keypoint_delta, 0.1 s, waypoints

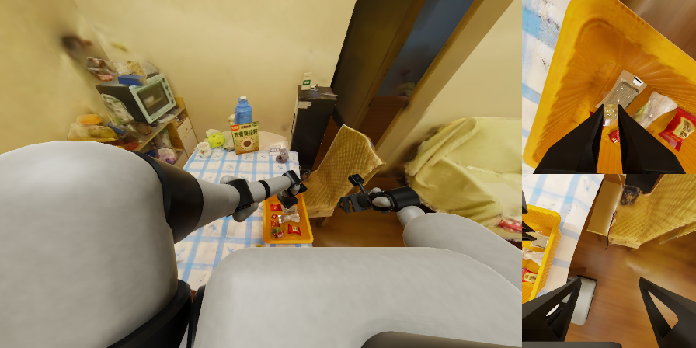R 393 563 364, -13 87 48, 97 0 26, 89. L 137 671 416, 14 99 8, 49 0 -87, 20. Base. Camera 711, 0 72 69, 100 0 0

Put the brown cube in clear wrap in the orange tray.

R501499500498499500498501500 L503499500498500504502500496 B500500500
